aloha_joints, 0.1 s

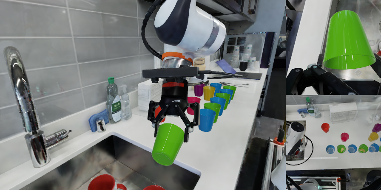R joints 21 -13 -10 -163 40 134 55, 295 150 125, -21 47 -86, 96 25 -10, 78. Camera 103 470 375, 63 -71 -31, -75 -66 -4
[0.358, -0.235, -0.172, -2.837, 0.698, 2.344, 0.962, 0.89]

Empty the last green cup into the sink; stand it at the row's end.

[0.177, -0.403, 0.048, -2.937, 0.214, 2.445, 1.489, 0.42]
